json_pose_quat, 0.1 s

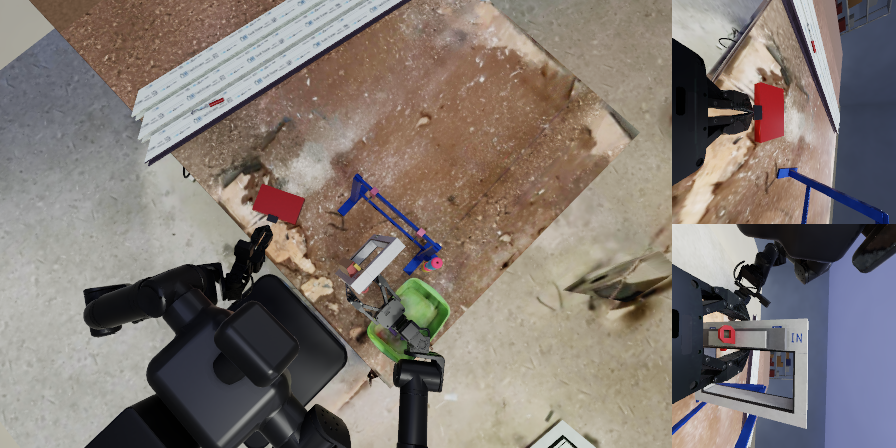R 340 -39 262, -2 100 9, 100 2 3, 54. L 262 277 49, 75 37 -55, 44 -90 0, 0. Camera 247 -63 1492, 13 13 -98, 72 -69 0
{"right": {"position": [0.340, -0.039, 0.262], "rotation": [0.520, -0.466, -0.489, -0.523], "gripper": 0.054}, "left": {"position": [0.262, 0.277, 0.049], "rotation": [0.108, -0.856, -0.201, -0.464], "gripper": 0.000}}

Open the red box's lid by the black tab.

{"right": {"rotation": [0.520, -0.465, -0.490, -0.522], "gripper": 0.012}, "left": {"position": [0.264, 0.279, 0.040], "rotation": [0.109, -0.856, -0.202, -0.464]}}
